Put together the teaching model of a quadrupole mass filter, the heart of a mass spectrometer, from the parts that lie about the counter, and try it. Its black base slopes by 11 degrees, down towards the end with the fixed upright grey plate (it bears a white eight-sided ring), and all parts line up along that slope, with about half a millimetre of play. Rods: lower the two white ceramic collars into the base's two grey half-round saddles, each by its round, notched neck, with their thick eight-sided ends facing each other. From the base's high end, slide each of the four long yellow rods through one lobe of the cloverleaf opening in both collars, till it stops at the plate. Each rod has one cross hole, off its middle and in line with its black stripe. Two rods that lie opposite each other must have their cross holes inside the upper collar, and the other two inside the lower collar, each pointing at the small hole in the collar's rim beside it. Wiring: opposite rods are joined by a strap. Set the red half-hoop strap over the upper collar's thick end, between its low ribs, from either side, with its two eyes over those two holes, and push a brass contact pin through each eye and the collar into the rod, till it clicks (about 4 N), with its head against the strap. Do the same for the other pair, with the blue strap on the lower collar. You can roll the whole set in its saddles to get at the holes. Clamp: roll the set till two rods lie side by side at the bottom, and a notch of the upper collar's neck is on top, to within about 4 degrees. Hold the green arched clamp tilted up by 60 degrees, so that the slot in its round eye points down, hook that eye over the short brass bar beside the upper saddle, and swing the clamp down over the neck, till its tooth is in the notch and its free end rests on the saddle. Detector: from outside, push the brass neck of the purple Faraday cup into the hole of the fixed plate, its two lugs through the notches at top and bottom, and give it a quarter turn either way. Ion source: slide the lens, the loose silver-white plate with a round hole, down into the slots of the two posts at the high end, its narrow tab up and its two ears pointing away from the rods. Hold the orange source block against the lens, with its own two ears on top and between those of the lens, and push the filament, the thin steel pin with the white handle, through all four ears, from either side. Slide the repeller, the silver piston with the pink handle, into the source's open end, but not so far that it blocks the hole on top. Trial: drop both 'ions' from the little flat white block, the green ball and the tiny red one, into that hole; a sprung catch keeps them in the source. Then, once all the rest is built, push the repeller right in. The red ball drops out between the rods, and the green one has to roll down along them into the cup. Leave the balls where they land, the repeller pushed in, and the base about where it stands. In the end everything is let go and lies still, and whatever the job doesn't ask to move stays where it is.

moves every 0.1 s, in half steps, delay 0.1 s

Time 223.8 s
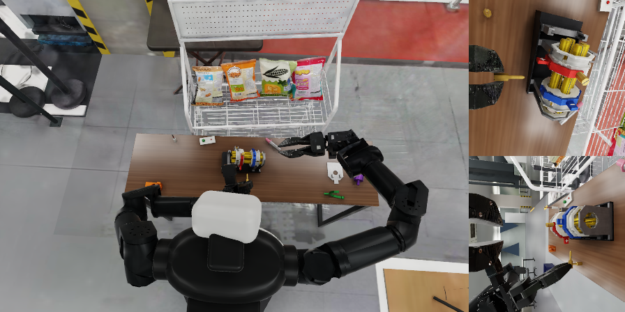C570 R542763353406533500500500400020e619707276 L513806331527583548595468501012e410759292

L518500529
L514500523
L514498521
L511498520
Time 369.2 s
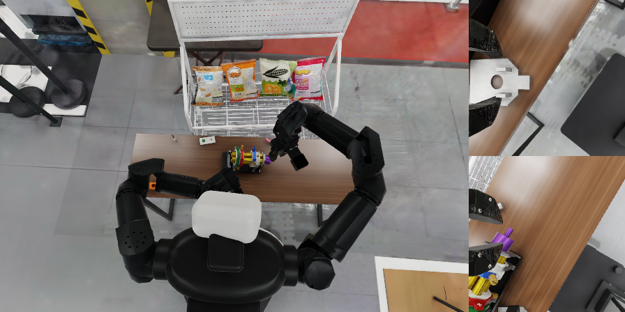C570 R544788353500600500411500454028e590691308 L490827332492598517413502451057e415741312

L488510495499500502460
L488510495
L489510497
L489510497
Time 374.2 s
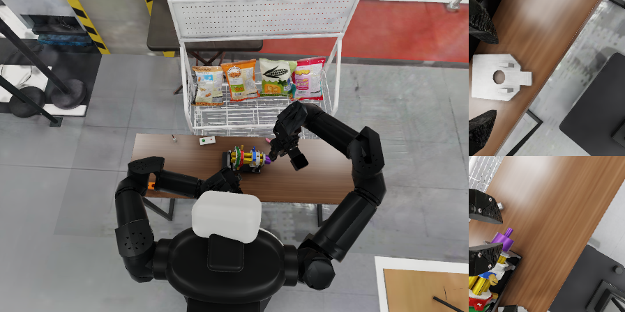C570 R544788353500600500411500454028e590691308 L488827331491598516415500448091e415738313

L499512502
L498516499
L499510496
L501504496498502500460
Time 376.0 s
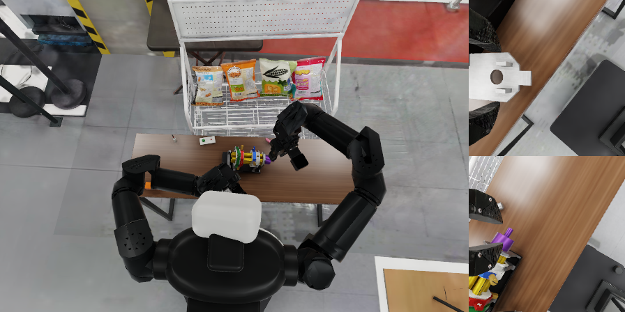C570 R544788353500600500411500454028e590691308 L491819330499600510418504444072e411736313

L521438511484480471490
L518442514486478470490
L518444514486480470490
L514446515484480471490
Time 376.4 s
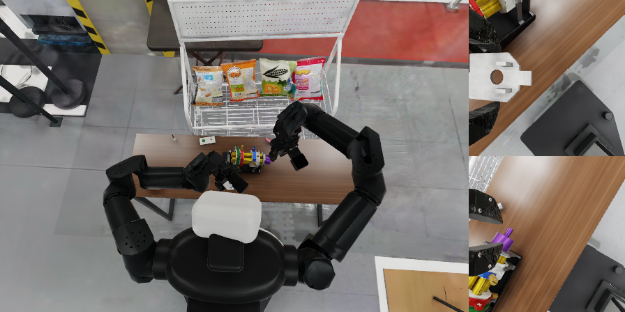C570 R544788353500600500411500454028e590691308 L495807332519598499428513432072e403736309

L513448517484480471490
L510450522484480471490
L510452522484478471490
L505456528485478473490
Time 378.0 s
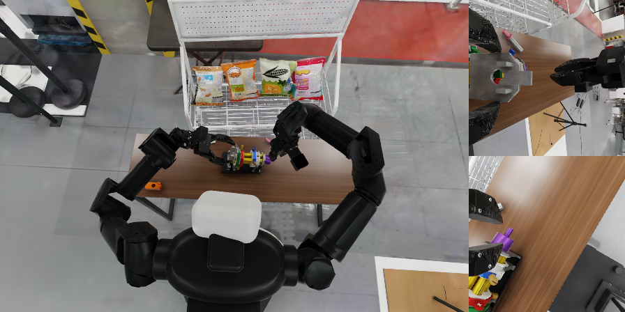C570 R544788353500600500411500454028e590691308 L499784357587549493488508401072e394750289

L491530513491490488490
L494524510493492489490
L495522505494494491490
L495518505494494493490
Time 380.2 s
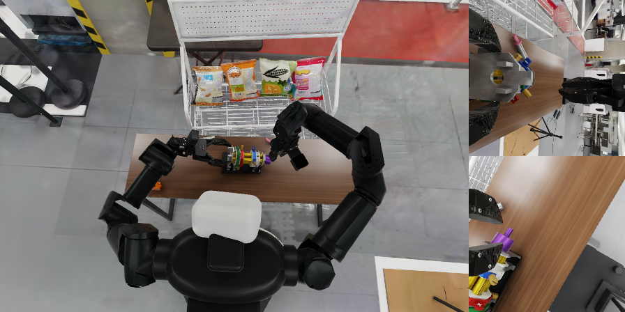C570 R544788353500600500411500454028e590691308 L497795360593536499499499400072e398757284

L500508498
L500508498
L500508498
L500508498
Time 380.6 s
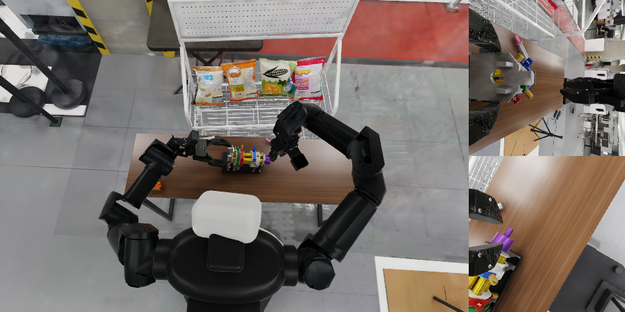C570 R544788353500600500411500454028e590691308 L497796360593536499499499400072e399757284

L500508498
L500508498
L500506498
L499508496
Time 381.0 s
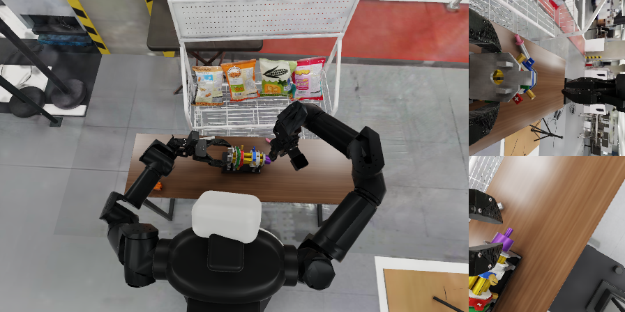C570 R544788353500600500411500454028e590691308 L497797360593536499499499400072e399758284

L499510496
L497516497
L498520499
L500500500500500500490
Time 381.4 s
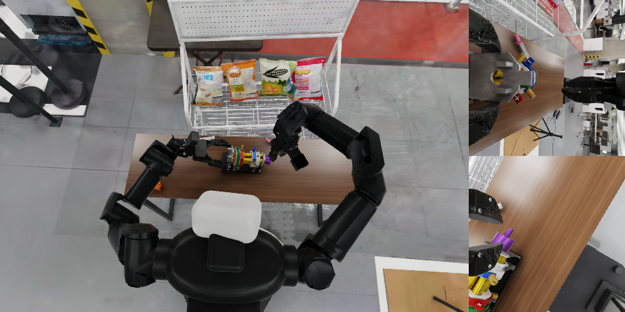C570 R544788353500600500411500454028e590691308 L497798360594535499498500400072e399758284

hold
hold
hold
hold
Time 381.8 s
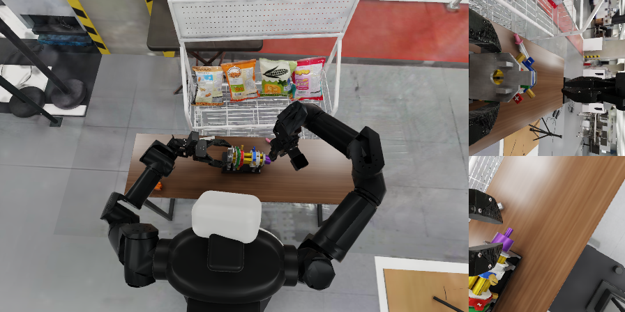C570 R544788353500600500411500454028e590691308 L497798360594535499499500400072e400758284

L500504498
L500506498
L500508498
L497508497
L497514497
L496518499
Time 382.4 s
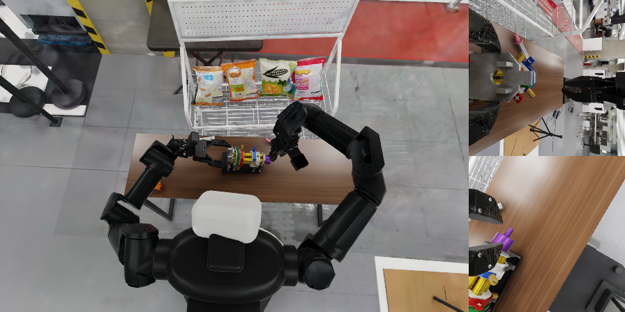C570 R544788353500600500411500454028e590691308 L497798360594534499498501400072e400758284

L496520499
L496518501
L500516498499500502460
L505520488497502503460
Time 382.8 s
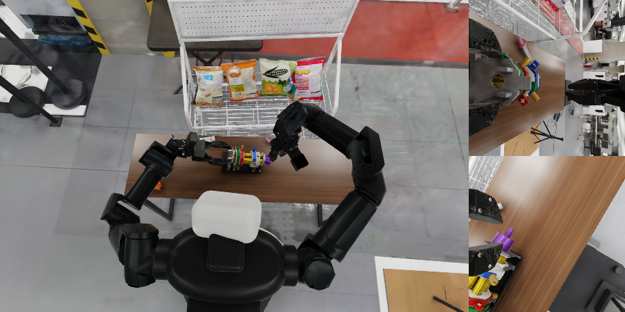C570 R544788353500600500411500454028e590691308 L495800361594535500500501400054e400758284

L503522489499502502460
L504520491498500500463
L507518486496502499477
L500500500500500500489
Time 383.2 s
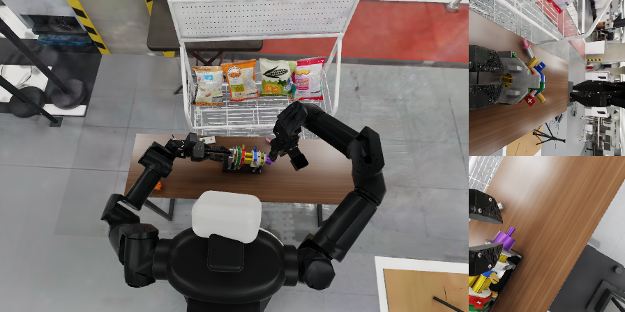C570 R544788353500600500411500454028e590691308 L494802362593536501501501400006e400758283

L500500500
hold
hold
hold
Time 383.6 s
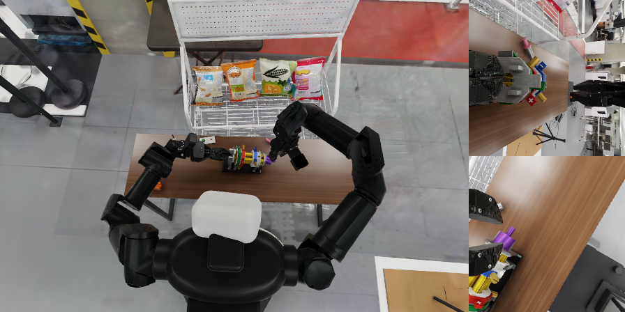C570 R544788353500600500411500454028e591691308 L494802362593536501501501400000e400758283

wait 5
R475502490505500503510 L481488499
R451504477508498506510 L460472498
R434506467510496508508 L442460500
R431510470513496509500 L436456502
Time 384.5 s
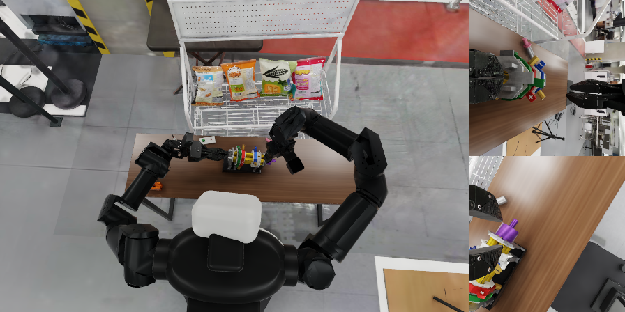C570 R538788351497600505411500454036e592691307 L489799361593536500500501400000e397757282

R432512468511494510500 L440460499
R433512472513494509500 L440460501
R430512476515494511500 L440458499
R428512475514494513500 L436456502
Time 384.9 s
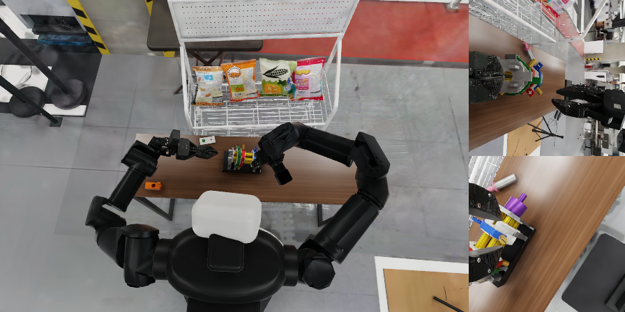C570 R524790347491598515413499451037e594694306 L478791360593536500500501400000e389752279

R428514477516494513500 L436458500
R427516481518496512500 L438458499
R427516479516494513500e488518509 L438456499
R425516482516494513500e483520513 L438456501
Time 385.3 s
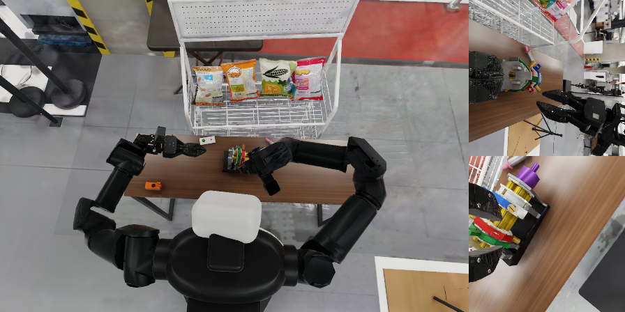C570 R509792345481595527414498449037e594699307 L466783360593536501500501400000e382747277

R428518483518494512500 L438456501e478480485
R428522483516494513500 L440456499e480480485
R428522485516494513500 L440456499
R430522491518494512500 L438456499
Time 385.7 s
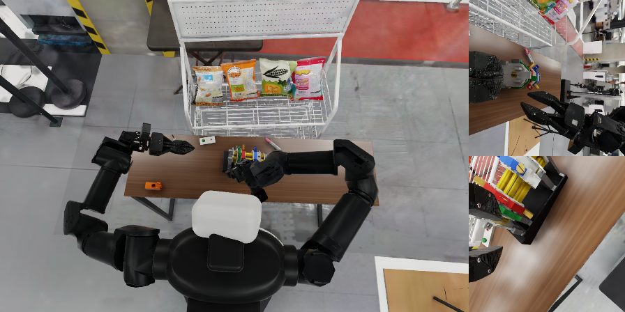C570 R494795344472588539416497445037e589705310 L454775359593536500500501400000e378742274

R429524489516494513500 L438456499
R430526493516496513500 L441460503
R432528501515496511500 L445464502
R436530506515496511500e454538514 L449466501
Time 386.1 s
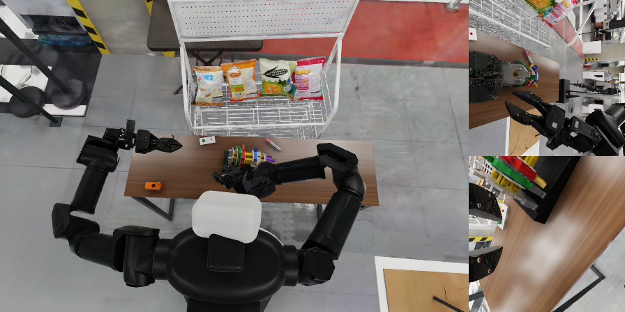C570 R479799344462579548419497441037e583714312 L443767358593536500500501400000e374737273

R438530516515498511500 L468478502
R441534519515496511500 L486490503
R442534523515498511500 L498496500
R448538530515498509500 L498496500
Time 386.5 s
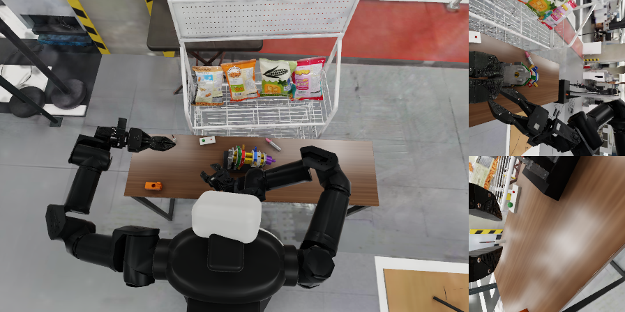C570 R465803347454569556421498438037e573722314 L438764358593536501500501400000e372735272

R453538535512498507500 L498496500
R466536537510500506500 L496496501
R476526529507500504500 L496496501
R486524526
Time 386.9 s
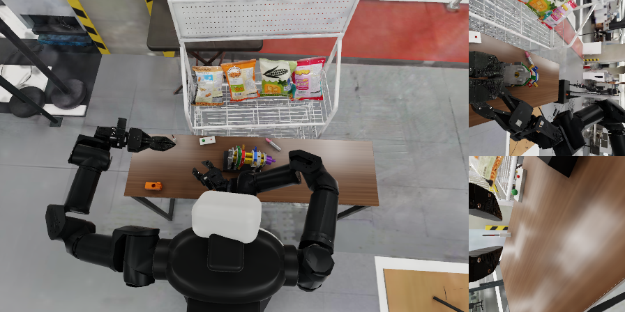C570 R456809353449561561423499437037e565729314 L438764358593536501501501400000e372735272

R488520526504500501500
R492516525e493526489
R494516518502500501500e497526488
R496512517
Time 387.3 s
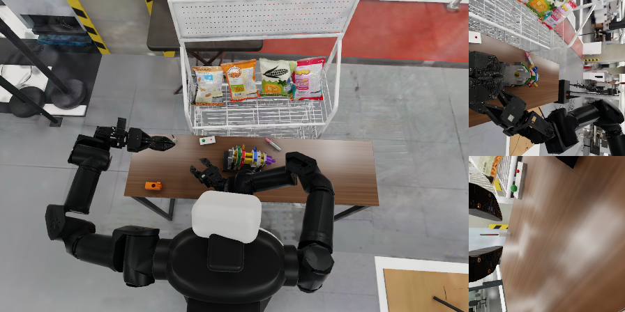C570 R453812357448559562423500436037e562732313 L438764358593536501501501400000e372734272

R498510517
R495508514502502501500
R497510513
R497512511
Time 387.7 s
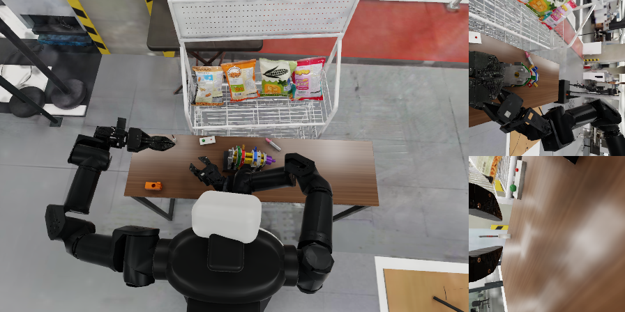C570 R451814360448558563423500436037e561735312 L438764358593536501501501400000e372734272

R499508511502500501500e501520489
R501504506e506518490
R507506502
R503504503
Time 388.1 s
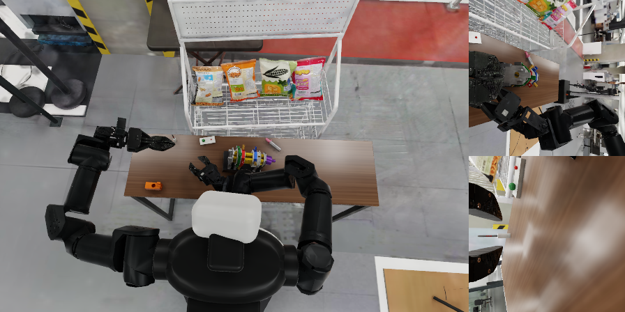C570 R451815361447556563423500436037e561737311 L438764358593536501501501400000e372734272

R503504503
R503504503
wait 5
R514474498 L490524511499492502531
R526448497 L480546519497482505531
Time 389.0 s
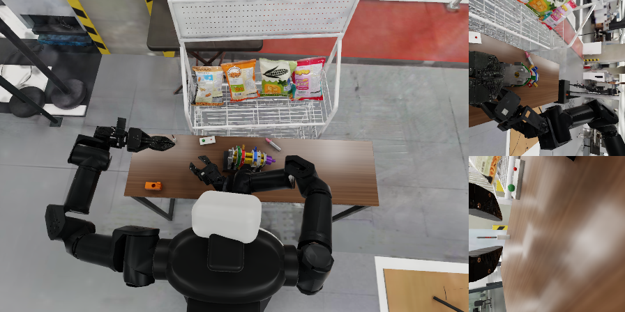C570 R452815361447557563423500436037e562736311 L438764359593536502502501400002e372734272

R534430497 L474558519494478508526
R533430494 L475556515494478508511
R537434493 L475552515494478508500
R521458495 L487534505495488505500
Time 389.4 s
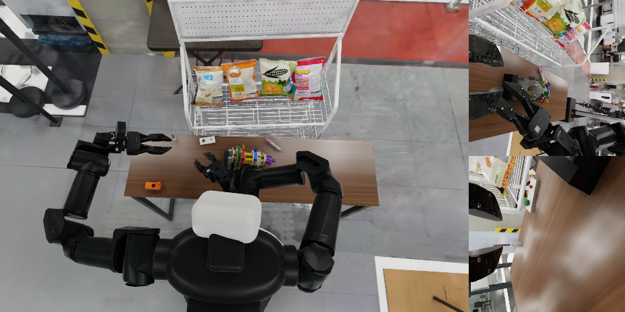C570 R460802361448557564423500437037e572729312 L432776364589542517519498402031e371734268

R527460493 L489528505497488505500
R541456490 L484534510498482507500
R552444495 L479544507494478508500
R530460495 L488530503495486503500
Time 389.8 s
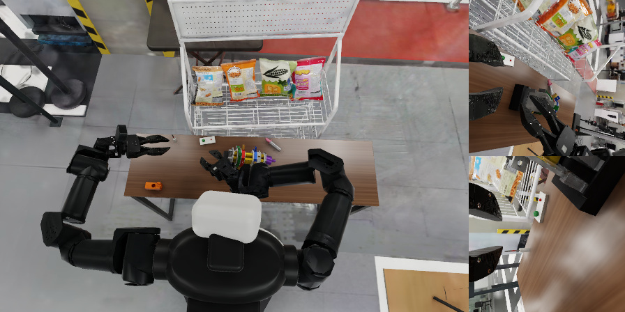C570 R467795361448557564423500437037e580724311 L429781366586545525529498404031e370734265

R533468494 L490528502497488505500e500506485
R548466488 L486532512498482507500
R564460492 L486538510495478505500
R536474489 L493526504497488503500
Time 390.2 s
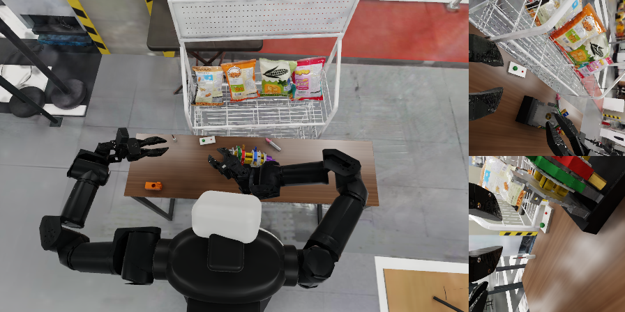C570 R476788360448556564423500437037e589718308 L425787369580549535542497409031e369734262

R539480490 L492528502497488505500
R555482488 L486534512496482507500
R572478492 L487542507493480506500
R543484489 L495524505497488503500
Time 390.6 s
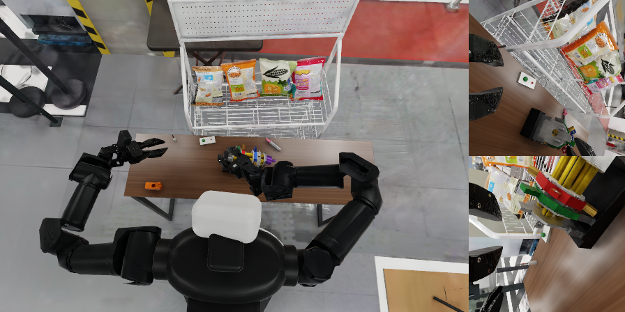C570 R487784359447556564423500437037e599714302 L422794371573554543552496415031e369734260

R543490491 L495526505497486503500
R557494488 L491534515498480507500
R574496492 L491542513496480507500
R543496489e529480468 L500526506497488503500
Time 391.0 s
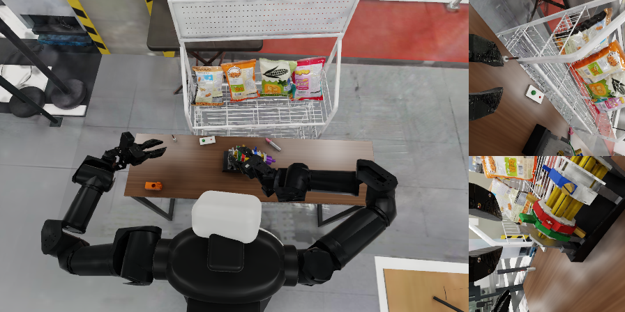C570 R499782358447556564423500436037e608710293 L419800374564558550563497423031e370736258

R543502491e525484467 L501532510497488503500
R553506491 L499540519497482505500
R564510492 L499544519497482505500
R545504491 L502532514497486503500
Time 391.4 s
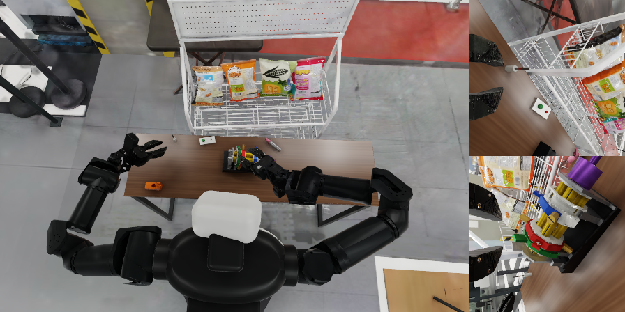C570 R509783358447556564423500436037e614708285 L417808377556561556572498431031e372739259

R533506492 L506526515499490502500
R527508493 L510522516499492502500
R525508494 L512522515498494500500
R522506497 L512518514500496500500
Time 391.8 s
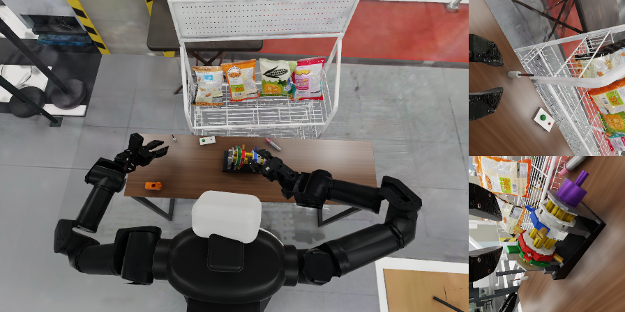C570 R517785356447556563423500436037e618708278 L418813380550563559577498436031e374743260

R518506498 L507516511499496502500
R516506500 L508514508
R516506500 L506508509500498500500e513516503
R514506498 L506510507500496500500e513518501
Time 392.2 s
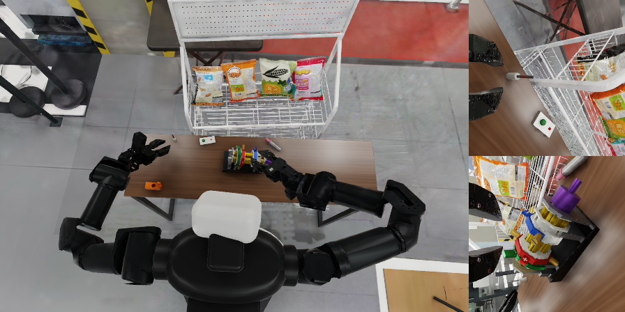C570 R520786356447556563423500436037e619708275 L418815382548564560578499438031e376745262

R514506498 L506512507
R512504499 L506510507500498500500
R508502500 L505506505
R504502499 L504502501
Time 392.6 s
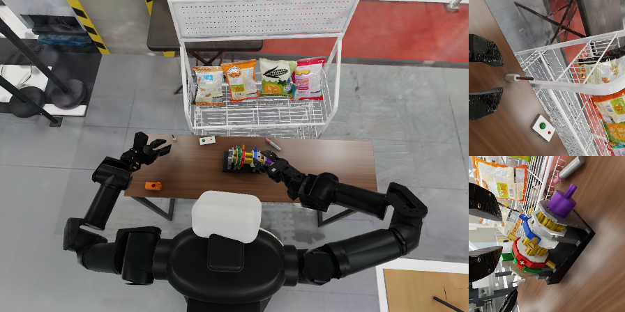C570 R522786356447556563423500436037e620708273 L419817383547564561579499439031e378748262

hold
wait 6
L511514510500502500500
L517522518500506500500
L518522520
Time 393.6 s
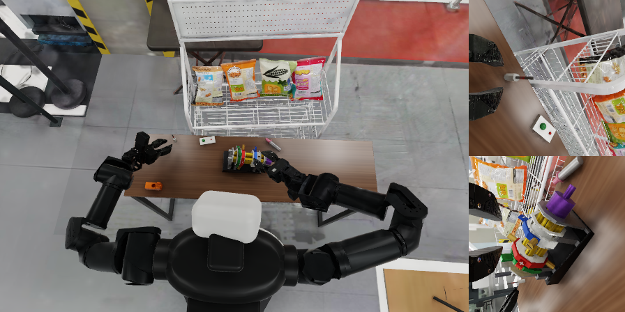C570 R522787356447556563423500436037e620708273 L421820384548564559578499438031e380749264

L511514520
L512512515
L510510514
L507508513
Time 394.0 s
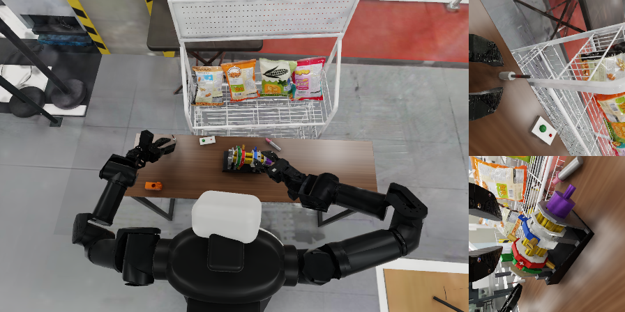C570 R522787356447556563423500436037e620708273 L423822387548564559578499437031e383751267

L504506509
L504506509
L504508509
L506508509
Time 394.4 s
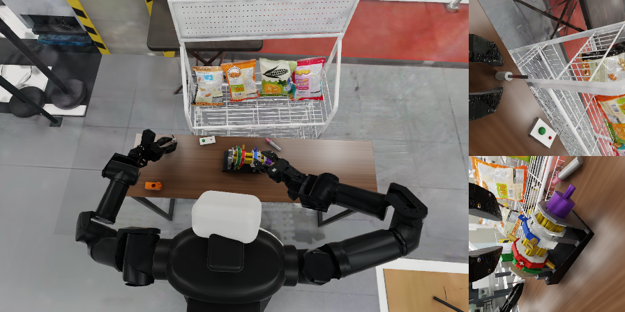C570 R522787356447556563423500436037e620708273 L424824389548564559578499437031e384752269

L504504507
L501500504500500500469
L499498502500500500469
L498500500500500500478
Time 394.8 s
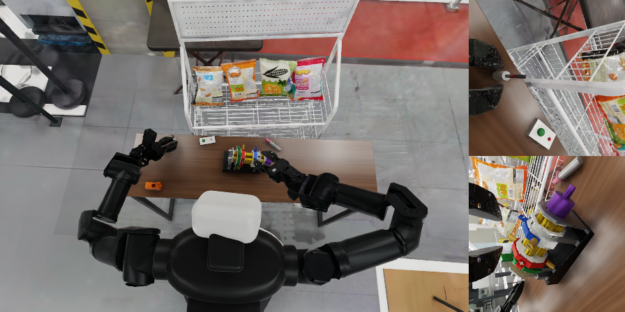C570 R522787356447556563423500436037e620708273 L425825390549564559578499437018e385753270

L498500500500500500489
L498500500500500500489
L498500500500500500489
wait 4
L503474497494496500490
L506446492489494499490
L526438481483488498490
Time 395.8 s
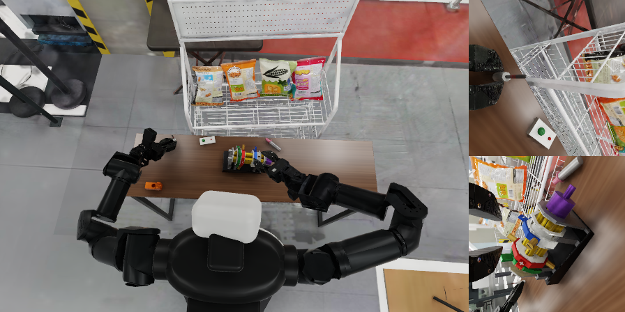C570 R522787356447556563423500436037e620708273 L426823389548567557579496439013e385752270

L539454467474482496490
L556470461471482493490
L554476468474480494490
L552480470474480494490
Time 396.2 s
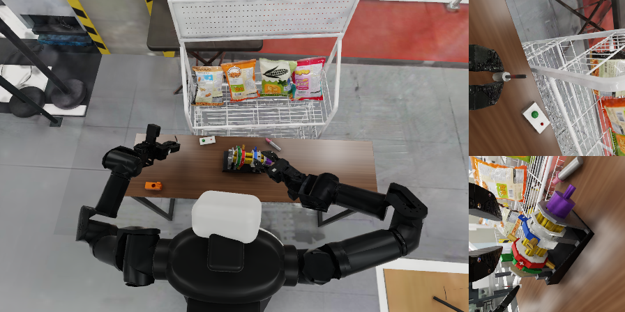C570 R522787356447556563423500436037e620708273 L432817381541577549587483453013e386753272

L550482471473480492490
L547484476473478492490
L546488476473478490490
L548490478472478488490e534502537
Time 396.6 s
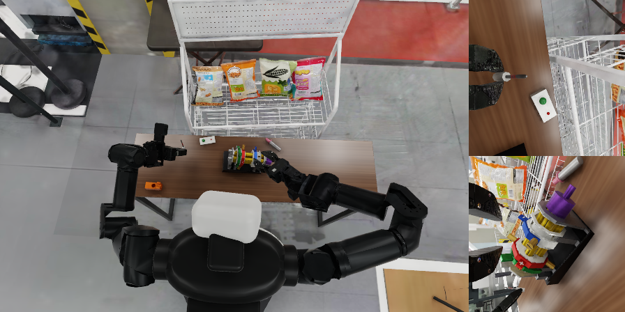C570 R522787356447556563423500436037e620708273 L443816372537586536592471473013e400761279

L534500471467476494490
L539504465466476494490
L546502462463476491490
L545506460461476491490e479486507
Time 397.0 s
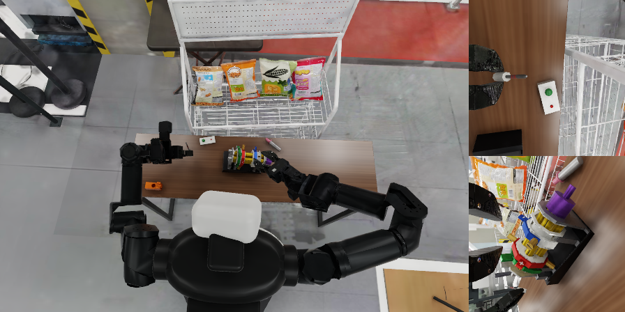C570 R522787356447556563423500436037e620708273 L448815367536590525593465492013e405762283

L539512459464480495490e468482502
L525514459467484500490
L533508461468482498490
L538506463470480495490
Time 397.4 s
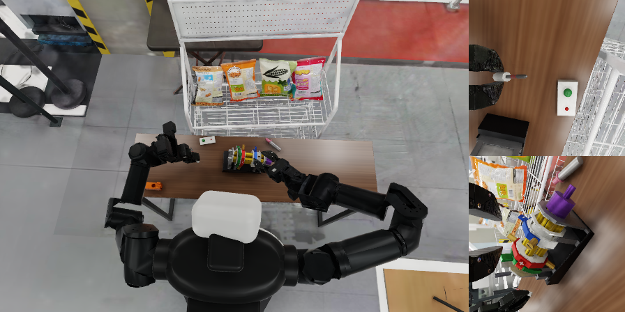C570 R522787356447556563423500436037e620708273 L455817360537593507591462518013e403760284

L542506463470482495490e488494501
L540506463468482496490e481486505
L530506464468482498490
L536506462470482495490
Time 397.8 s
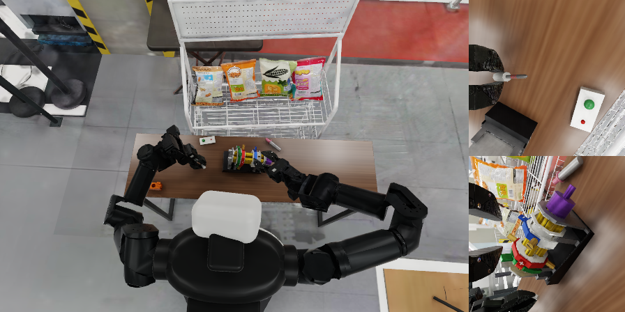C570 R522787356447556563423500436037e620708273 L463818353541591492585466541013e402760284

L538506462470482495490
L538504462470482495490
L538504462470482495490e493494504
L541506459470482495490
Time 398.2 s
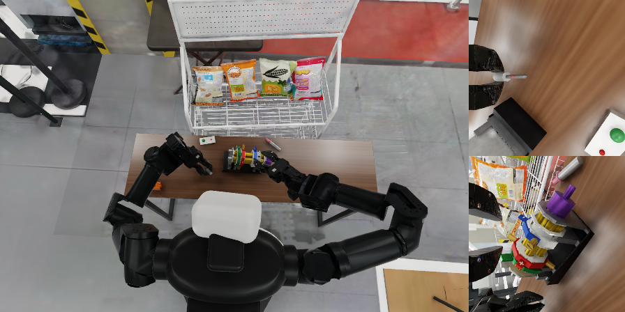C570 R522787356447556563423500436037e620708273 L471820346547586478576474560013e402759284

L541506459468482498490
L546504455470482495490e504502499
L545502458474484494490e500500498
L529502470481490497490
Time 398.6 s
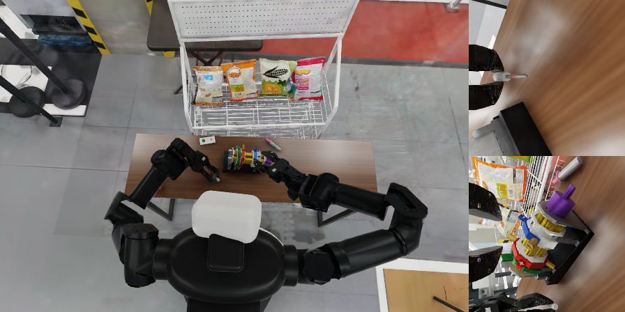C570 R522787356447556563423500436038e620708273 L479821338553578467565487575013e403760284

L525500477487492497490
L523500478489494499490
L523498478491496498490
L520498482493496498490e496498501
